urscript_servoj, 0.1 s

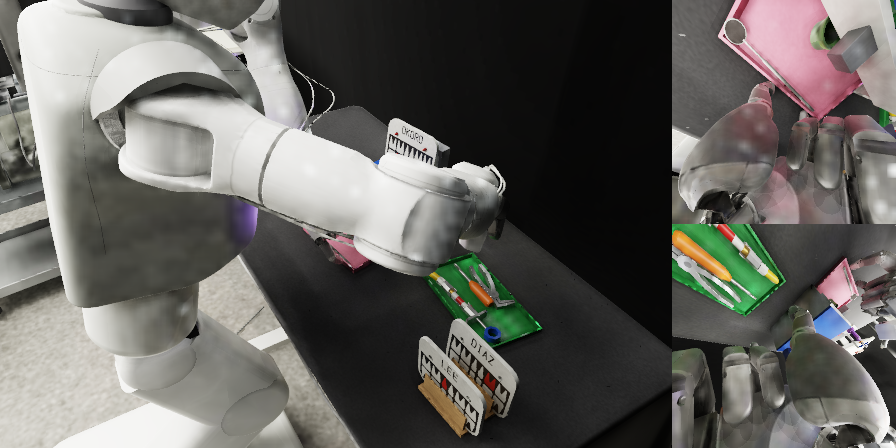R joints 88 -53 -20 85 -88 5 -7, 506 -216 128, 1 18 -98, -100 2 0, 78, tips -62 -49 201, -60 -141 200, -30 -74 98, -9 -79 96, 11 -86 85. L joints 98 -7 -59 95 -134 -3 -21, 322 -15 23, 44 7 -89, 11 -99 -3, 63, tips -59 58 199, -57 134 200, -25 80 101, -5 81 94, 14 86 83. Camera -126 -782 819, 40 66 -63, 86 -52 0
servoj([1.5327, -0.9328, -0.3413, 1.4872, -1.5417, 0.0819, -0.1237]) # right
rq_move(44) # right
set_thumb([-0.062, -0.049, 0.201]) # right
set_index([-0.060, -0.141, 0.200]) # right
set_middle([-0.030, -0.074, 0.098]) # right
set_ring([-0.009, -0.079, 0.096]) # right
set_little([0.011, -0.086, 0.085]) # right
servoj([1.7153, -0.1180, -1.0347, 1.6601, -2.3389, -0.0574, -0.3616]) # left
rq_move(85) # left
set_thumb([-0.059, 0.058, 0.199]) # left
set_index([-0.057, 0.134, 0.200]) # left
set_middle([-0.025, 0.080, 0.101]) # left
set_ring([-0.005, 0.081, 0.094]) # left
set_little([0.014, 0.086, 0.083]) # left

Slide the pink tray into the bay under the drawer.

rq_move(38) # right
set_index([-0.059, -0.140, 0.200]) # right
servoj([1.7123, -0.1115, -1.0436, 1.6519, -2.3640, -0.0370, -0.3995]) # left
rq_move(79) # left
set_index([-0.057, 0.133, 0.200]) # left
